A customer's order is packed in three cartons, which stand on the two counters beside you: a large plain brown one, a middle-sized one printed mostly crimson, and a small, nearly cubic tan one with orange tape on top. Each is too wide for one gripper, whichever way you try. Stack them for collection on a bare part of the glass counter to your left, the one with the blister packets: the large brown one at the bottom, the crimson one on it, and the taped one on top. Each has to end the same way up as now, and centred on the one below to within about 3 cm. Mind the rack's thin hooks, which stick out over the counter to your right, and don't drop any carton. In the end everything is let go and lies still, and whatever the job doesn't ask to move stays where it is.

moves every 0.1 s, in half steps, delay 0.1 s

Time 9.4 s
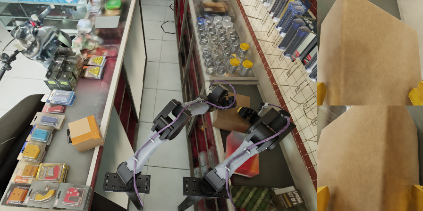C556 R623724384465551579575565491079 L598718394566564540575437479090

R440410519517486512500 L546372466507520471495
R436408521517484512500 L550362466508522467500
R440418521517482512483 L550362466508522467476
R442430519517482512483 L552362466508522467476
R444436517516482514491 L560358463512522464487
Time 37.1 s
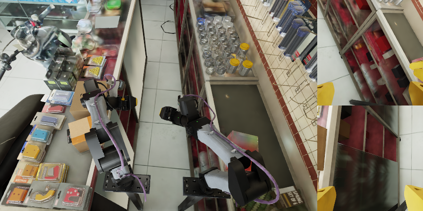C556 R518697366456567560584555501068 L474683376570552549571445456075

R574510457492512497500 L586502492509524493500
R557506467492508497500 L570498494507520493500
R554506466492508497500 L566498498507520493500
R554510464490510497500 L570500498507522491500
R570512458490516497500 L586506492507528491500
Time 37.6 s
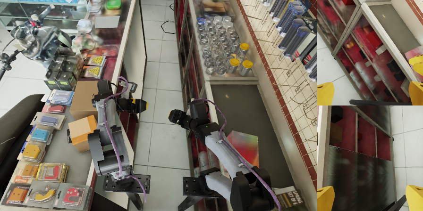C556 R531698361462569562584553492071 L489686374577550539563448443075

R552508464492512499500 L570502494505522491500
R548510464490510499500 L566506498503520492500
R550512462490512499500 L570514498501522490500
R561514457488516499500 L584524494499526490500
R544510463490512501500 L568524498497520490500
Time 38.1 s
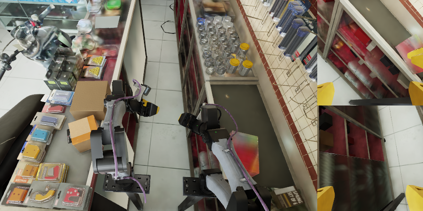C556 R543699355471571564583552480071 L504688370584548526550449430075

R542510463490512501500 L566526500495520491500
R544514461488514503500 L572524500497522490500
R557514455488520503500 L586526496499528490500
R540510463490514503500 L570520496497522490500
R534512460490514503500 L568518498497520490500
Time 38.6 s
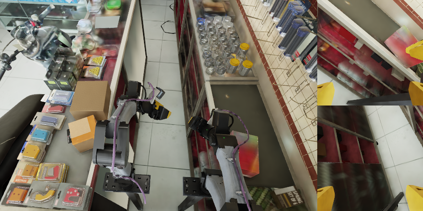C556 R553699351479573565580552468071 L517691368588546513538449423075

R536514460490516503500 L576516499499522490500
R549514454490522503500 L590520498499526490500
R536510464490518503500 L575514501499522490500
R530512462491516505500 L573508506499520490500
R530512460491518507500 L579502507501520488500
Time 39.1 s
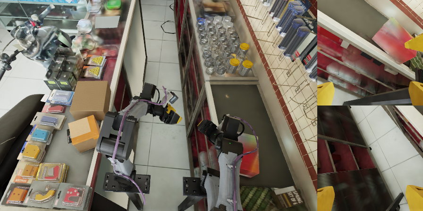C556 R563700345488575565574551455071 L531696364590544498523449417075

R541510455493524507500 L593506505503524488500
R528510463493518507500 L579504503501520490500
R522512463493516507500 L577504505499518490500
R524514461493518509500 L583502505499520488500
R533512456493524509500 L597508503499524488500
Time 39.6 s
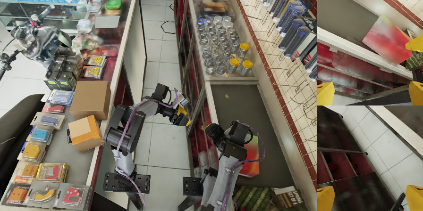C556 R572701339498576565564551443071 L544698362590541487510450414075

R520512463493518509500 L580508499497520490500
R516510464495516509500 L578508499497518490500
R518510464497518508500 L582506499497518490500
R527510457497526508500 L597510499497520490500
R514510466497518508500 L580510495495516493500
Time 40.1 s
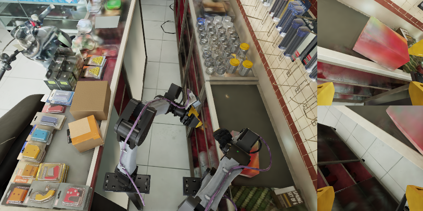C556 R580702333508577564553551432071 L557700360589538476498450413075

R510510469497516510500 L580512493493516493500
R512512466497518512500 L582512495493516491500
R521514459497526512500 L598514495493520491500
R510514469499518512500 L577516491493516493500
R507516471500516514500 L579516487491516493500
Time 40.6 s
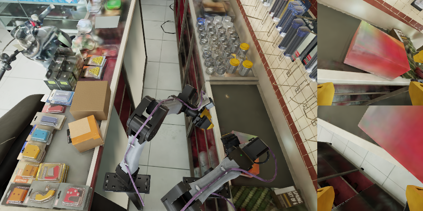C556 R587703326519577560537551422071 L574702356587535464485450415075

R508518469500516516500 L581516489489516493500
R516520462500522518500 L598518491489518493500
R507518473502516516500 L579520489489514495500
R503518473504514516500 L576524481488514497500
R507516473506514513500 L579526483486514498500
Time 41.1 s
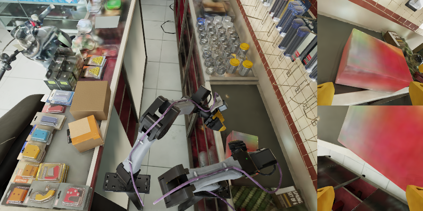C556 R593705319525578557523553418071 L587703353584531456476449418075

R514518464508520515500 L595528485486516498500
R505516477506512513500 L575530483488514499500
R504518479509508511500 L572536478484514500500
R508518479513508507500 L572542478478516503500
R519524470517512506500 L586548480476516503500
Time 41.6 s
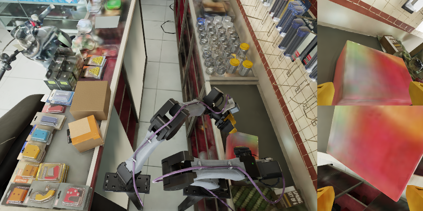C556 R598708312529578555508555417071 L602704352581526448466448421075

R512516483514506502500 L566548478478514505500
R512524497514498498500 L547564468479514510500
R511532507513496494500 L535570472481514510500
R511540507514496496500 L534574478483512510500
R513536505512498497500 L527578475483512512500
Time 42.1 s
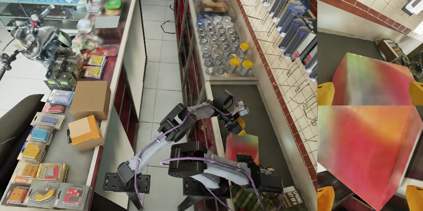C556 R599716308528576558502560420071 L613710350577523441460445427075

R515516504509498493500 L515568476485508512500
R513510507507500493500 L507558477489508511500
R511510509505500493500 L504552479493506511500
R505516509 L504554481495506509500
R505514509 L502560482495506509500
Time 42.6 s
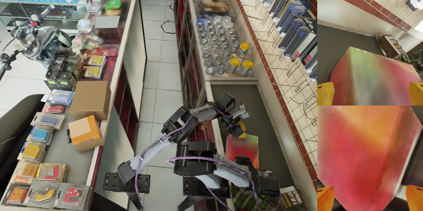C556 R601721308531575559504560420071 L614715348575524438461441429075

R503512510 L504562481495506509500
R503506510506502503500 L504556483495506509500
R501502508504502504500 L504546485497504506500
R503492506506502499500 L503536492496502504500
R504486504506502497500 L504530500
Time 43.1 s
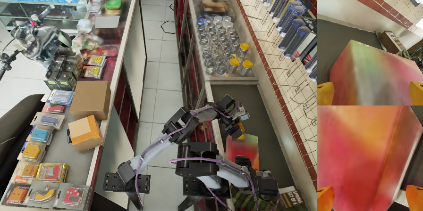C556 R601723309531575559505561421071 L614718347574525437461440430075

R502488504 L504530498
R501490506 L504530498
R501490506 L504534496
R501490506 L504534496
R501490506 L504534496
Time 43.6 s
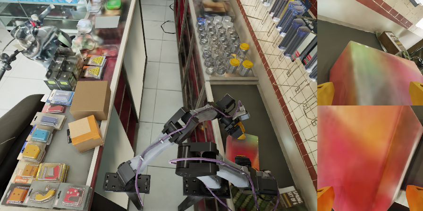C556 R601723309531575559505561421071 L614717347574526437461440430075

R501490506 L504534496
R501490506 L506534495
R500490504 L506534495
R500492504 L506532495
R501492506 L504534496
R500492504 L504536496
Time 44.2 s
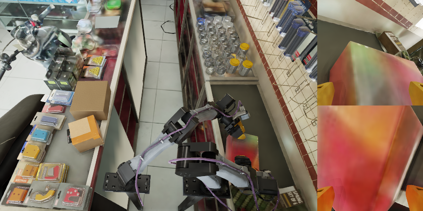C556 R601722309532574559505561421071 L614717347574526437461441430075

R500492504 L504536496
R500492504 L503536494
R500492504 L503536494
R500492504 L503552494
R500492504 L503566494
R500494502 L503574494
R500494502 L504572496
R500496500 L504562496
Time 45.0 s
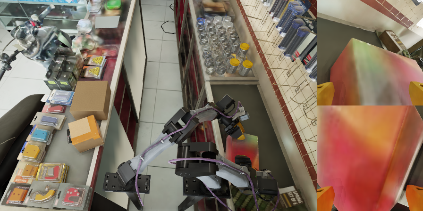C556 R601722309532573560505562422071 L614720347573526437461440430075

R500496500 L508526497502500496500
L512494501505500491500
L510496499503500494500
L510494499
L510494499
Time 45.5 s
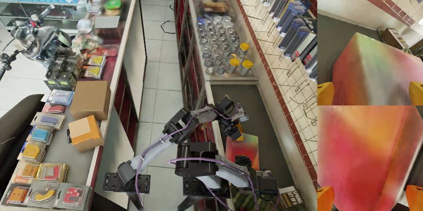C556 R601722309532573560505562422071 L614721347574526437461441430075

L508494499
L508496499
L508496499
L508496499
L508496499
L508496499
L508496499
L508496499
L508496497
L508496497
R494502517502494502500 L497496474494500501500
R486504534507488505500 L484498451488500503500
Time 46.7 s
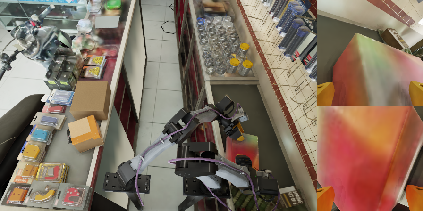C556 R602721309532573561505563422071 L613722347574525437461441430075

R477492545517484504500 L473484439480506504500
R471480548524484501500 L476468434478514501500
R473462545529484493500 L473452427475522495500
R472444552535480486500 L466436415473528491500
R476428555534478480500 L466414415475532489500
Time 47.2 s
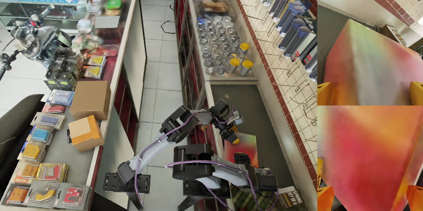C556 R599720312530572562506564423072 L607723344575525440465438430076

R481414559533476476500 L472394415476536485500
R478400567531476476500 L475370424476538483500
R483410562532476480500 L481376420476538481500
R477404565530478482500 L477362424473538479500
R484424554529482487500 L486380413473540479500
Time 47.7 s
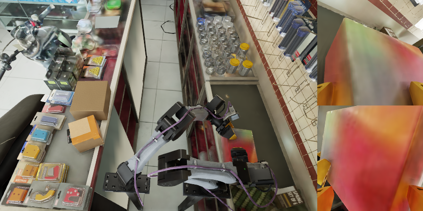C556 R596711316535568565515564425072 L603716348577526442468437429076

R472402570528482483500 L472368431472538481500
R463378585530482476500 L462352446470536481500
R472386576530482476492 L469358439469538479489
R491406557532488480492 L483368421471540477489
R512434537527494487495 L498386398473542475492
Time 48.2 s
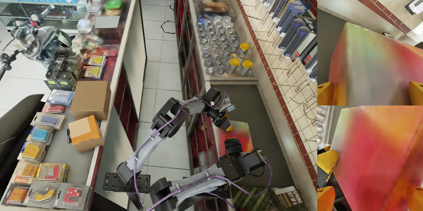C556 R589701323533565568521566428066 L596708357579527445472436429068

R520442532524492481500 L505400387473544477500
R520440534524488477500 L505402389471542477500
R520438536523486475500 L506400391471542475500
R520436538523486473500 L508400392471542475500
R522434538523484471500 L508400392471540475500
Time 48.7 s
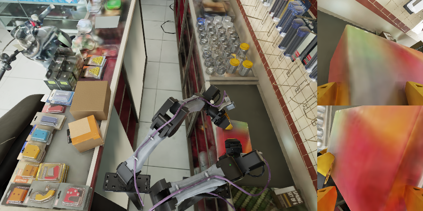C556 R588702323533566567515566427066 L596708356578527444472436428067

R522434538523484471500 L508400392471540475500
R522434538523484471500 L508400392471540475500
R522434538523484471500 L508402392471540477500
R522434538525484471500 L508402392471540477500
R522434538525484471500 L506400393471540477500
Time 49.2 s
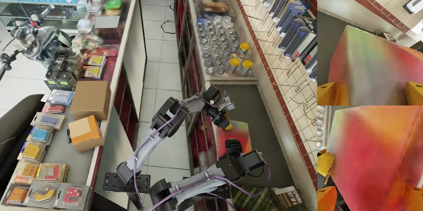C556 R588702322533567567515566427066 L596708356578527444471436428067

R500500500500500500500 L500500500500500500500
hold
R502496502 L501496494
R509488507503498492500 L502490486496506496500
R511490505503498492500 L502490486496506496500
R513490505501500492500 L502490486496504496500
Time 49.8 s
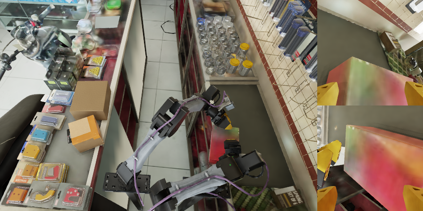C556 R587703322530568567512567426065 L596709356579528445472437427066

R513490505501500492500 L504490485496504498500
R512492503501500492500 L505490487
R514492502501500490500 L507484489
R514492502501500490500 L507484489498504496500
R504500481498492502485 L498480504501508492506
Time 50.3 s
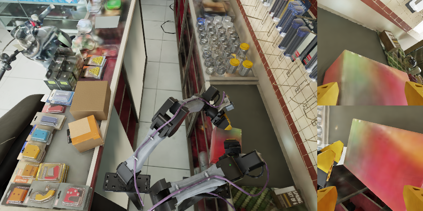C556 R586703322530568567512567427065 L596710356579528445473436428066

R495510458494484515485 L490478519507512487506
R485528453491476527492 L487478528508512485500
R460546468492458535500 L485498530504510485500
R451560492493442527500 L482556516496508496500
R461564496490438519500 L486596504488508503500
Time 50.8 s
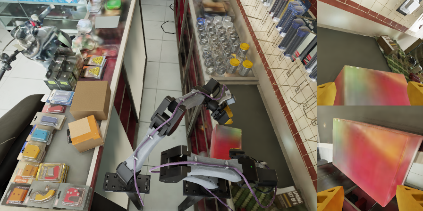C556 R586708314512575565503565424051 L594701361579526444463448423071

R476562505493454509500 L494618485489510511500
R485562508494472503500 L497616476494510515500
R491556507496486496500 L499592478495510513500
R497550506496492496500 L500580480497508512500
R501544506496496498500 L503578477500508514500
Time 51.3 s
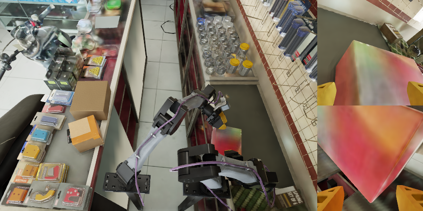C556 R584716316497575566513566426051 L592716360575528441462445426071

R501542506 L503580473498508516500
R496538504 L503574475498506514500
R494532501 L502564480495504513500
R492526499 L500552486495502511500
R490522499496498504500 L499550488493502511500
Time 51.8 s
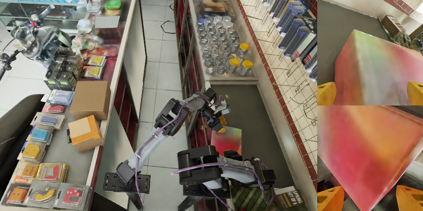C556 R585718317499575566515565426051 L593720358573531439461446426071

R488522497496498504500 L499550488493502511500
R488522497496496504500 L501540490493502511500
R488520497496496504500 L501534492495502509500
R488520497496498504500 L503528494495500507500
R490518497 L503524494495500507500
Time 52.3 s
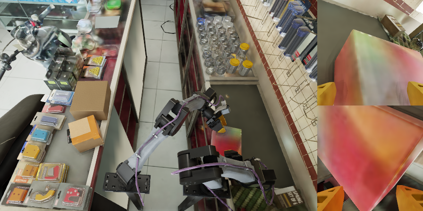C556 R586719317499575566514565426051 L592720358573531439461446426071

R490518497 L504520496494500505500
R490516497 L504514496
R490516497 L504512496496500502500
R490516497 L504512496
R490516497 L504512496
R490516497 L504512496494500505500
R492516497 L504512496494500505500
R492514497 L504512496
R494512499 L504512498
R498508498 L504512498
R498508498 L504512498
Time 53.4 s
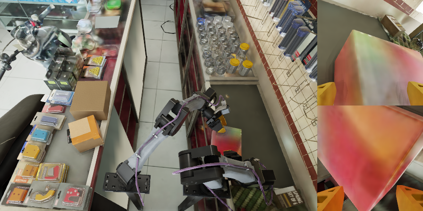C556 R585720317498575566513566426051 L592720358573531439461446426071

R498508496 L504512498
R498508496 L504510496
R498508496 L504512498
R498508496 L504510498
R498508496 L504510498
R498506498 L504510498
R498504498 L504512498
L504512496
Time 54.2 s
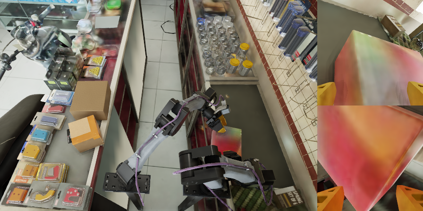C556 R585720317497576565513565425051 L592720358573531439461446426071

L504512496
L504512496
R492508497 L501534492495500507500
R485514496496498502500 L499552488493500511500
R483516496496496504500 L496564486491502513500
R487512495496498504500 L494574485490502515500
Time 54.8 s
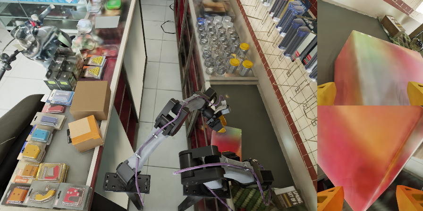C556 R582722316495577564512564424051 L592720358573531439461445426071

R492508497 L494570487491500513500
R494506497 L497552488493500511500
L497550488495500511500
L495550489495500511500
L495550489495500511500
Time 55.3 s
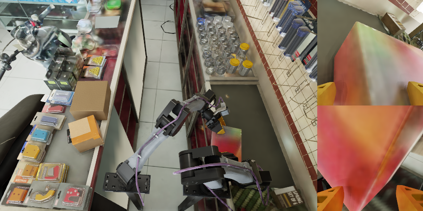C556 R581723316494577564512564424051 L592723357572530438462443427071

R502498500 L497542490497500510500
L497534490497500510500
R502496500 L499528492499500508500
R504496500 L499524492501500506500
R504494500500500498500 L501518494501500506500
R504494500 L501512494
R504492500 L501510494503500506500
R504494500 L501510494
R504494500 L502510496
R504494500 L502510496
R504494500 L502510496
R504494500 L502510496
R504494500 L502510496
R504494500 L502510496
R504494500 L502510496
R504494500 L502510496
R504494500 L502510496
R502494500 L502510496
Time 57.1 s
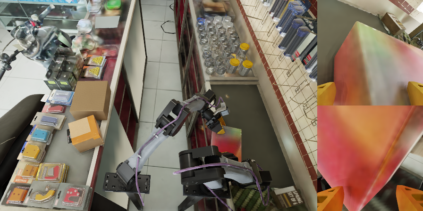C556 R582723316495577563514563424051 L592723357572531438462443427072

R500496500 L502508496
L502508496
R496498500 L502508496
R496498500 L502508496
R496498500 L502508496
R496500498 L502508496
R496500500 L502508496
R496500500 L502506496
L502506496
L502506496
L502506496
R506492521504498500500 L499504488504500500500
R515486545508498497500 L496500480504498498500
R531474559515494490500 L494492483498496498500
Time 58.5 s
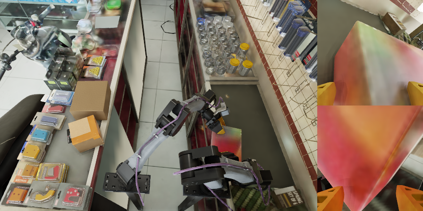C556 R581722318491577563515563424051 L592723356573532439463443427072

R551462561524496481500 L495486489492494497500
R564446569533492476500 L499470492485496492500
R575430588547484468500 L500452486479500488500
R576428602549478468500 L499438490477500489500
R573428610551474468500 L495426489474502487500
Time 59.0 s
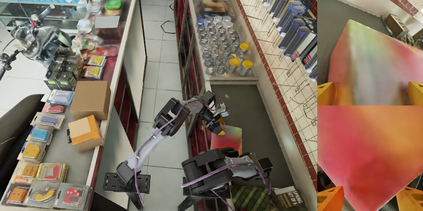C556 R582722322486578561517562423051 L592723357576532443466444424072

R562422616552472466500 L485414494474500487500
R556416620554472462500 L477402495472500485500
R538398618556470461500 L465392494474498485500
R538404602554476466500 L475394477476506481500
R528392600555474468500 L471384473477508476500
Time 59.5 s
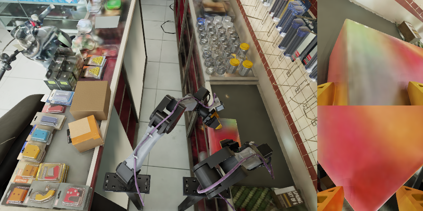C556 R584720331481578560530563428051 L587722366582536456481443420073

R511386595557470467500 L464374468481508474500
R491378600557462467500 L446364468483502474500
R494390587555468474500 L463366458482510470500
R501404576552476480500 L490374449486520465500
R482402573553470484500 L483370444488518463500
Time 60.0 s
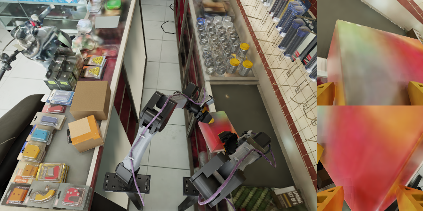C556 R582713338481576562544563436051 L576716372586540469498442419073

R457388577554456484500 L453364443488510467500
R460390575554460484500 L459366442488512467500
R474400569555468488500 L490364445492522463500
R467402562555466492500 L495366442497522460500
R449398562554458494500 L473372437496516462500
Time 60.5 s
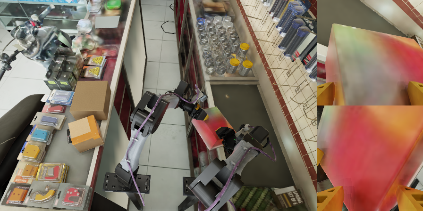C556 R579707341478575563553563444051 L567711374589542479508442419073

R431384564555448492500 L449364439496508464500
R441388563556454494500 L471364443496516462500
R458402557554464498500 L502374443499526460500
R450406552552464500500 L497380440500524462500
R432400552552456500500 L472382435498516464500
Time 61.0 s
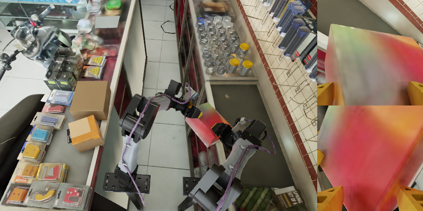C556 R573701344472573563563564455051 L557705374590543492520443420073

R414388554554448500500 L448370434498508466500
R432392552555454502500 L475370438502516464500
R447402548553464504500 L501380441506524461500
R439404545551462506500 L497390438502522464500
R419396546551452506500 L470396433498514466500
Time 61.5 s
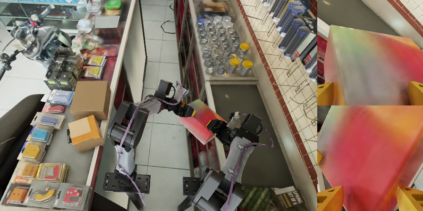C556 R566696346465571562569564466051 L545699374590544505532444424073

R403382547555444508500 L452384431500508468500
R418388544555452508500 L475382436504516465500
R416390544554454512500 L477384438506516465500
R410392543552452512500 L471396437502514468500
R397386548554446514500 L454400435501508470500
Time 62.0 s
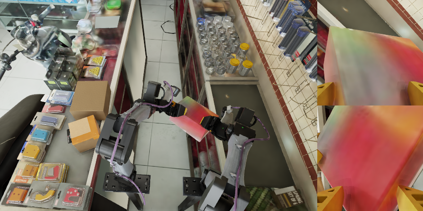C556 R558691349456568559575564481051 L532693373587544520544445429073

R412392544552454516500 L475400438503514470500
R411392547550454518500 L477400440507516469500
R403392549550454518500 L473406441507514469500
R389384553552448518500 L457408439507510471500
R411392548550458518500 L483412440509518471500
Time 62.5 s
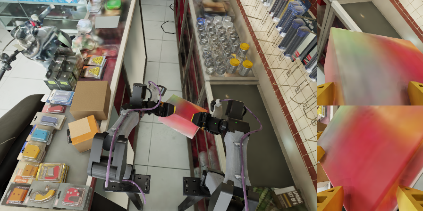C556 R545685351445566552576565498051 L517687371582545535557445439073

R433398546550466518500 L508418443509526471500
R423396547551464520500 L506416443508528469500
R399388550553456520500 L485408441508522467500
R407390547553460520500 L496404444514526466500
R405386547555460522500 L497392442520528463500
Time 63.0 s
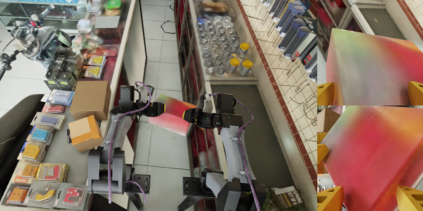C556 R534680354437563545574566512051 L503683370574547547567444451073

R420394543551466522500 L517398442520534463500
R403388547551462522500 L502396445518530464500
R391384547553460524500 L494390450520526463500
R404388543551464524500 L509390453522530463500
R398386542551462526500 L507382459526528465500
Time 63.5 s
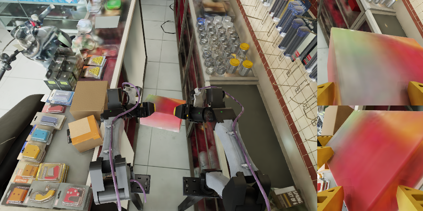C556 R524677357432561540572566523051 L491683368568549554572442462073

R412390536549466527500 L521382459530534464500
R392386539550462529500 L506382467528528463500
R381386536550462531500 L497382472528526463500
R397392532548466529500 L515386472530530460500
R391390531546466531500 L512390479528528461500
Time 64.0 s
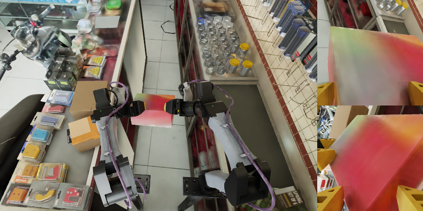C556 R514674361427558537568566532051 L480679368562551560576443469073

R406394527544468529500 L528400479525532457500
R387392531544466531500 L510396485525526457500
R402396523544468531500 L526398485529530458500
R388394525544466533500 L513394490532524460500
R376392526544466535500 L504392496531522458500
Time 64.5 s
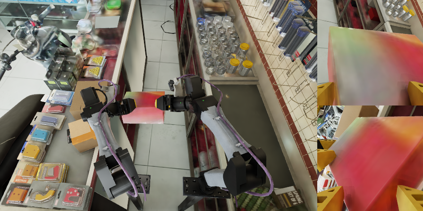C556 R505672364425557533566565538051 L470678369558552563579444475073

R388392523544468535500 L515394494531524458500
R402394519542470535500 L529396493531526458500
R398394522542470533500 L526398497531526458500
R403394517540472534500 L532398496531526458500
R384394523542468535500 L511398507531520458500
